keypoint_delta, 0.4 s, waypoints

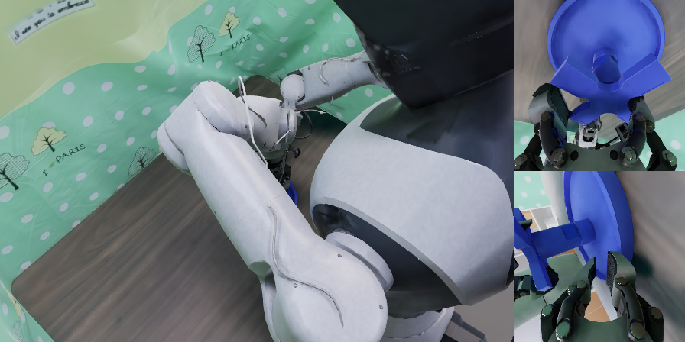R 42 984 649, -28 53 -80, 17 85 50, 14. L 24 921 573, -1 100 1, -100 -1 6, 82. Camera 1015, 0 83 56, 100 0 0

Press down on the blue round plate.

R505470514495470482507531519 L500500499541501498460500502
